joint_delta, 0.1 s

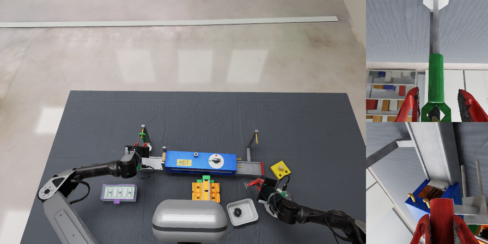R joints 20 96 -24 119 65 11, 340 -310 181, 64 17 -75, -75 34 -57, 18. L joints -31 133 -53 57 79 98, 522 219 199, 71 -4 -70, 7 100 1, 29. Camera 62 -3 1261, 48 2 -88, -1 -100 -2

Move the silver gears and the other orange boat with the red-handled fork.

R518510471527490509482 L500500500500500500501
